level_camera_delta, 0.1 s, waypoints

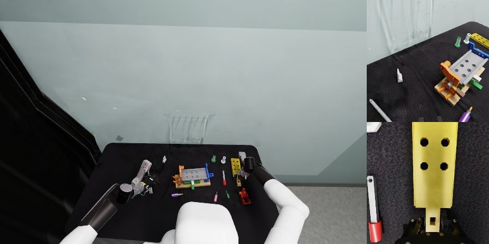R 418 1178 604, 1 98 18, 100 0 -6, 24. L -143 1019 519, 46 62 64, 81 0 -58, 23. Camera 1197, 2 71 70, 100 -3 0

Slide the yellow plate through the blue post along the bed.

R500480500500500500476 L520510510500500500494
